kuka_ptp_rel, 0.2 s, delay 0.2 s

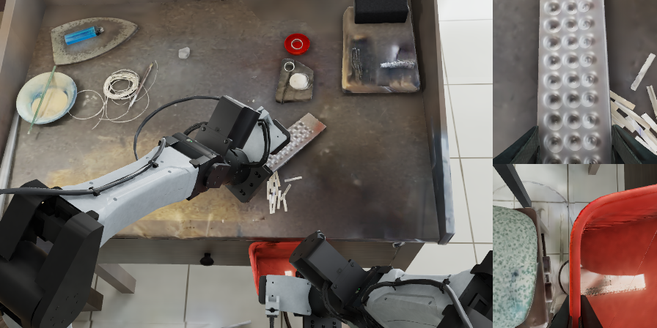R joints 52 105 37 4 -13 -37, 182 -18 -41, 10 48 -87, 99 1 12, 5. L joints -32 115 75 -22 2 14, 395 56 32, 37 -27 -89, -70 -70 -8, 48. Camera -1 -23 859, 44 10 -89, 4 -100 -9

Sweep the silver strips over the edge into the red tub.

R: PTP_REL {A1 -0.09, A2 -0.06, A3 -0.08, A4 0.00, A5 -0.05, A6 -0.08}
R: GRIP(0.0)
L: PTP_REL {A1 1.99, A2 4.90, A3 7.82, A4 -6.05, A5 4.51, A6 9.33}
L: GRIP(4.1)
